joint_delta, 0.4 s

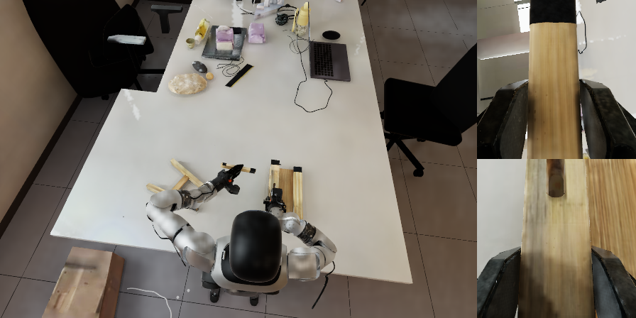R joints -23 -36 42 -36 92 32 -87, 280 -86 74, 73 -2 -68, -1 -100 1, 35. L joints -66 66 -101 -13 13 12 31, 358 55 154, 72 -69 -8, 2 14 -99, 26. Camera -146 40 1057, 52 3 -86, 9 -100 3

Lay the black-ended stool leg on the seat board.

R537509526535419479567465 L525475522541466442545474
